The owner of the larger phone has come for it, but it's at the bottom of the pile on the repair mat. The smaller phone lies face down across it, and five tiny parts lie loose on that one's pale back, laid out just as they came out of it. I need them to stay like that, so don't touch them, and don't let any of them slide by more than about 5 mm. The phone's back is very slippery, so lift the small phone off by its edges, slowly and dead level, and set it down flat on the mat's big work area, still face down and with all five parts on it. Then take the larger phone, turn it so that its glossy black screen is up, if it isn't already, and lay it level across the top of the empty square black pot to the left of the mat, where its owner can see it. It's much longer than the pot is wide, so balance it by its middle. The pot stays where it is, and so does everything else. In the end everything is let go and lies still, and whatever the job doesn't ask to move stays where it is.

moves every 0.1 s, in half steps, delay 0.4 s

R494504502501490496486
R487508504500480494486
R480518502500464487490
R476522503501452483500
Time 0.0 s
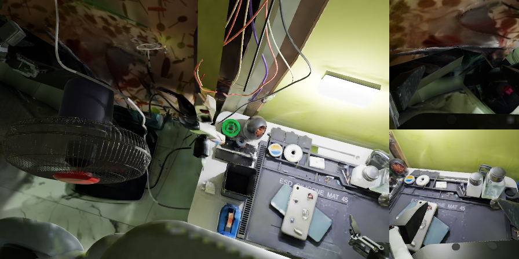C570 R601703269505559580600500493101e561644127 L400701372545581537566498425102e369647254

R475526501500446479500
R478524502502444477500
R477522500503442474500
R480522502503442474500
R480520502502442472500
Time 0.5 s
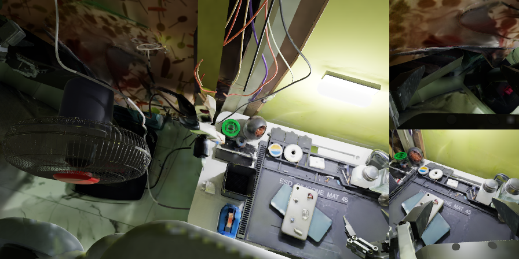C570 R596705271487558580597489523088e572641129 L400701372545581537566498425102e369647254

R482518503502444470500
R480516502504444470500
R478516502504444470500
R478516502501444468500
R480514504501444466500
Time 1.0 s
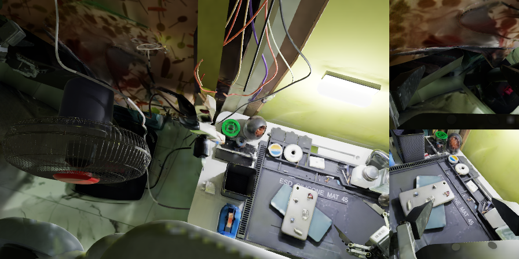C570 R589710272462562568567468567088e594636137 L400701372545581537566498425102e369647254

R478512502503444466500
R478512502501444466500
R473512502498444465500
R475512501500444465500
R471510500498446465500
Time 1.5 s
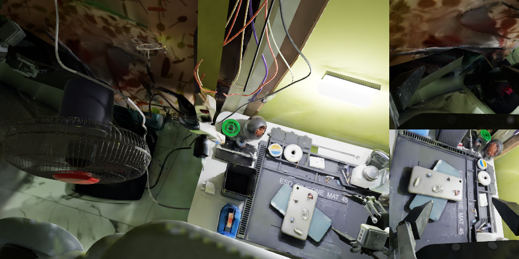C570 R584714273453574548515453587088e612629152 L400701372545581537566498425102e369647254

R473510502496446464500
R471510502496446464500
R473512500494446464500
R470514496491446463500
R470514496491446461500
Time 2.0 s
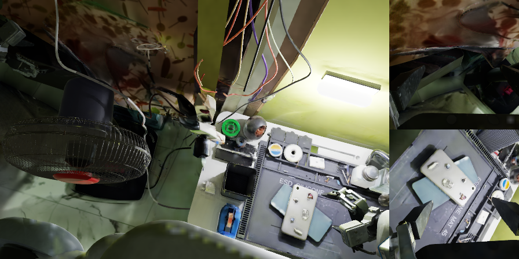C570 R579717273462589525458459581088e627615174 L400701372545581537566498425102e369647254

R470512496490450465500
R470512498490456472500
R479508500492470479500
R484506501494480487500
R491504498496490495500
